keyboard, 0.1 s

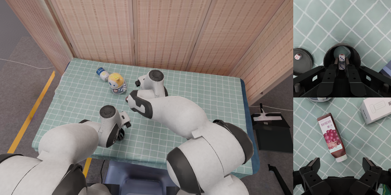R 7 904 479, -15 98 13, 88 8 47, 85. L -152 972 285, 0 100 0, 52 0 -85, 12. Camera 1041, 2 88 48, 100 -2 0

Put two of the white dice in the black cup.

L> d1 x12
